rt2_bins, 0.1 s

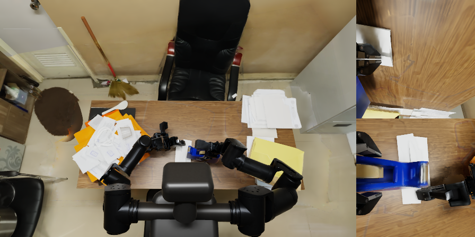R 300 -124 114, 7 40 -91, 99 -15 1, 63. L 374 -10 34, 13 -72 -68, 12 -67 73, 2. Camera 40 23 1342, 36 0 -93, 1 -100 0

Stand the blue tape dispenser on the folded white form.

0 123 138 128 128 128 133 201 128 128 128 128 128 128 248
